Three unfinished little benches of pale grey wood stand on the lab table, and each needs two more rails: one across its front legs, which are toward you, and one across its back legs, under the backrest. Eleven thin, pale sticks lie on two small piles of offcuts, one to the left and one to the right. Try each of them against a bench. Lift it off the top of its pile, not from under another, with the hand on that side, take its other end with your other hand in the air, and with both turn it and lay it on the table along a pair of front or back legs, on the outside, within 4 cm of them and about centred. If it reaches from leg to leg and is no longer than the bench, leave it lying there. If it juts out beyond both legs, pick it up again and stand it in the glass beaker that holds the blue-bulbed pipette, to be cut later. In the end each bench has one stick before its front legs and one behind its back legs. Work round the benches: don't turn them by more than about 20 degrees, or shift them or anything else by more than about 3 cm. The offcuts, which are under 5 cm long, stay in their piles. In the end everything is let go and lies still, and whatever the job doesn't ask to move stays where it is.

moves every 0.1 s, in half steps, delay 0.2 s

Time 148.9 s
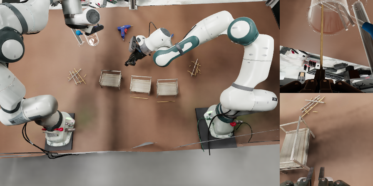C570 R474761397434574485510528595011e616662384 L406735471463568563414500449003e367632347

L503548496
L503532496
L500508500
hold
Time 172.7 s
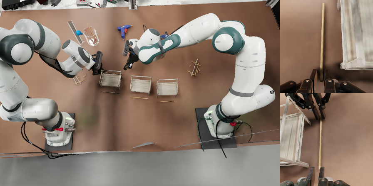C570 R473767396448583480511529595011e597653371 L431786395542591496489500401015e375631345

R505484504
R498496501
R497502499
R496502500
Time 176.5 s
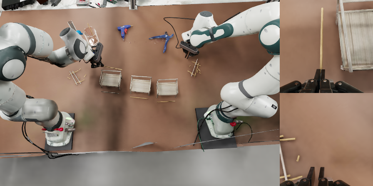C570 R591776421495599486416504555011e636630355 L431763403531595494479501402003e375623328

R578510512509480500500 L463430600515530546497
R558506509506486499500 L465430603516530544497
R526502502504492498500 L464432601519530542497
R508500498 L464430601521530541497
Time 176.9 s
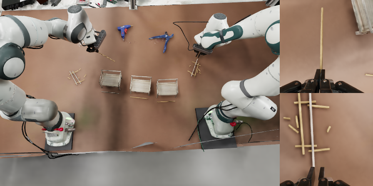C570 R609778425496600492409500540011e641629353 L422748423499600501456501410003e375623329

L467428602524530539497
L467428602525530536497
L467432602528532533497
L467432602530532532497
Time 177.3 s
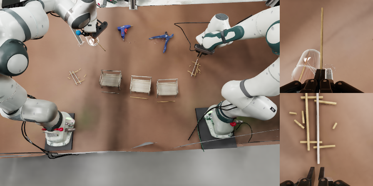C570 R609778425497600493408500539011e641629352 L414731445473594522436500423003e376625333

L470432600532532528497
L470432600534532527497
L477458579529526521497
L484478562523520515497
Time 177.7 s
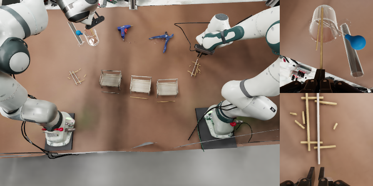C570 R609778425497600493408500540011e641629352 L406716466462577551420499441003e376626334

L499526530514512506497
L505556509508506503497
L512580494
L514576493
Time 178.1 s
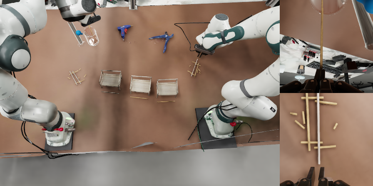C570 R609778425497600493408500540011e641629352 L403719473461567563414499448003e376627337

L512574492
L511576490
L512574492
L512572492
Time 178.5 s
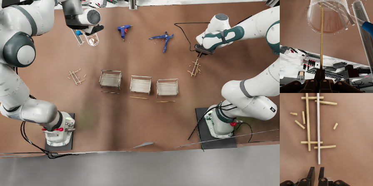C570 R610778425497600493408500540011e641629352 L405734471461567563414499448003e377630343

L510552493
L509536495
L506516499
L504508500
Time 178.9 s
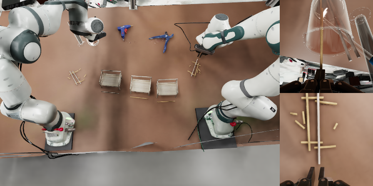C570 R610778425497600493408500540011e641629352 L406746470461567564414499448003e379634348

L504502500
L504502500
L504502500
L504502500
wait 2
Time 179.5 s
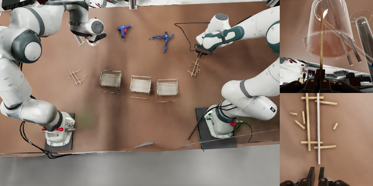C570 R610778425497600493408500540011e641629352 L407746470462567564414500449003e379634348

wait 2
R494518488 L502502499499500498517
R487534475 L502500499499500498517
R486546476 L500500500500500500515
R494542488 L500498500500500500506
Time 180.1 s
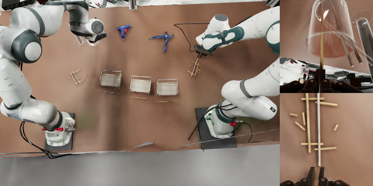C570 R608781422497600493408500540011e641629353 L407747470462567564414500449014e379634348

R499526498
R498516501
R499504503
R501504502
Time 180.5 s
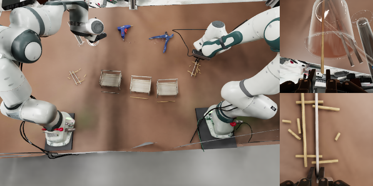C570 R607787420497600493408500540011e642632357 L407747470462567564414500449020e379634348

R501502502498500501489 L502492495
R501502502498500501489 L503486492
R498490501498500501493 L507468483
R498478501 L511456477
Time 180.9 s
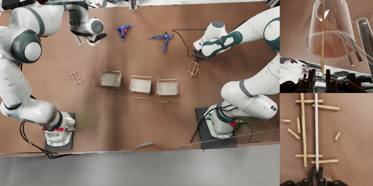C570 R608787420497600493408500540004e642631356 L407745469462567564414500449020e379633346

R500442500 L518450461494492496500
R501418497 L524456450489486492500
R474422493499506498497 L529476443481476485500
R445442490496512497497 L531492437478470480500
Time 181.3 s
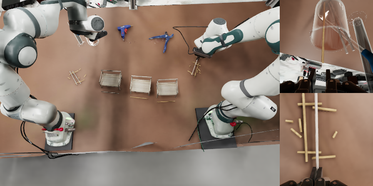C570 R607777421497600493408500540004e639628351 L411736462461571559417501444020e379629340

R404472488495518496497 L535502433473466473500
R386482493494524492497 L536500430476464470500
R370490492494526492497 L535502428477462467500
R374490495494526492497 L537506427480462465500
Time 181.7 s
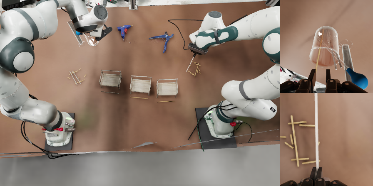C570 R589768418500600491414504552004e631625346 L419735448465586536434505425020e379627336

R377490496494526492497 L539512426484464463500
R373490493494526492497 L538514425485464463500
R375490496494526492497 L540520424489462461500
R377490497491526491497 L541524425493462459500
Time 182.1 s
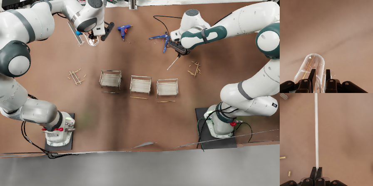C570 R558765416503599486429512569004e625631356 L428738431485598514464508407020e378624329

R374490495491526491497 L541530425497464459500
R372490496492526493497 L540534424499464458500
R374490495492526493497 L541534425504464460500
R374490495490526494497 L541534425509464460500
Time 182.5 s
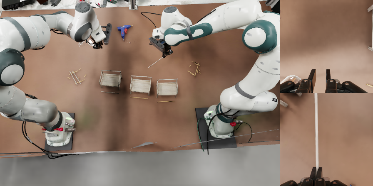C570 R534763414504598480442518580004e616639365 L436743417509599510491511401020e377621321

R372490496490524494497 L537530432510468463500
R372488496490524494497 L532528439510472466500
R374488495490526494497 L526520458508480476500
R376488494491526496497 L519514468509486482500
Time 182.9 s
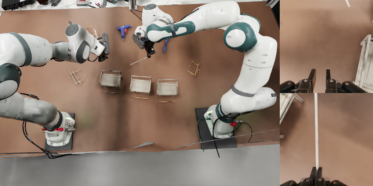C570 R507761412503596474460525588004e602651372 L444750403531593521519515403020e377620312

R404492497492518497497 L511506486504492491500
R429494498494512496497 L504504498
R470498502495508498497 L498500505
R491500500
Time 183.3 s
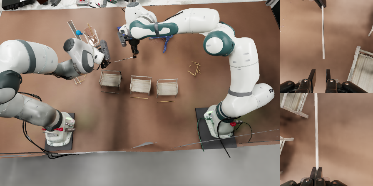C570 R486759411501595468474531591004e588664374 L446751399537589526527517405020e378620311

hold
hold
R498500496
hold
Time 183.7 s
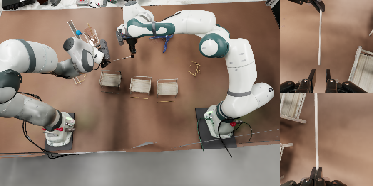C570 R485759411501595467475532591004e585667374 L446751399537589526527517405020e379620311

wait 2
L516512510
L532526519
L535534525
L527532522
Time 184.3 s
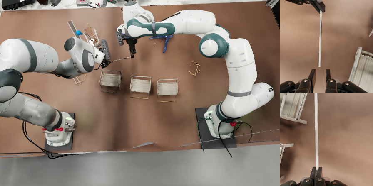C570 R485759411501594467475532591004e585667374 L449754400537589526526517405020e380621315

L514516511502500499493
L509508504502500499493
L503502501500500500495
hold
